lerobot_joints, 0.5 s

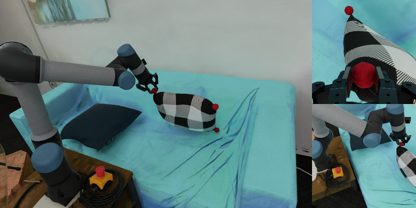R joints -213 -84 109 -139 -87 -70, 578 -194 372, 37 -16 -92, 55 -75 36, 28. Camera -280 -764 905, 71 47 -52, 47 -87 -15
{"j1.pos": -212.6, "j2.pos": -83.9, "j3.pos": 109.0, "j4.pos": -138.7, "j5.pos": -86.7, "j6.pos": -70.3, "grip.pos": 33}

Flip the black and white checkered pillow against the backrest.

{"j1.pos": -214.2, "j2.pos": -69.2, "j3.pos": 75.0, "j4.pos": -105.0, "j5.pos": -82.2, "j6.pos": -75.5, "grip.pos": 0}
